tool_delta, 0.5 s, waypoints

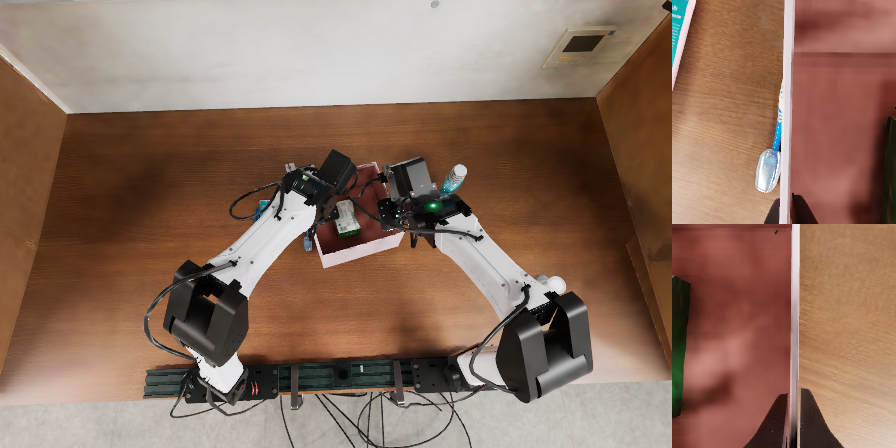R 124 770 335, -17 89 42, 95 3 32, 4. L -64 770 319, -14 95 29, 95 5 32, 3. Camera 911, 0 93 36, 100 0 0

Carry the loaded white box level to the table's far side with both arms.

R584545538483505527497 L628565543486503530497
